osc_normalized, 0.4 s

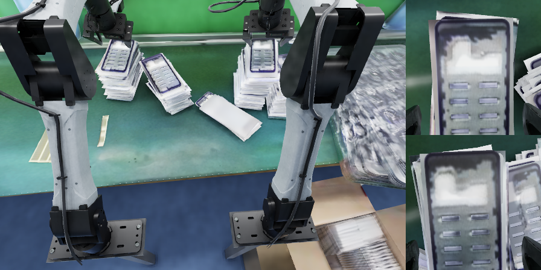R 473 -250 200, 32 -24 -91, -25 -95 16, 84. L 535 206 164, 37 5 -93, -8 -99 -8, 84. Camera -91 -5 562, 55 -8 -83, -8 -100 4

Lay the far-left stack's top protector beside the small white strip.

[0.010, -0.005, -0.077, 0.003, 0.042, 0.001, -0.71, 0.004, 0.000, -0.078, -0.009, 0.042, 0.000, -0.70]
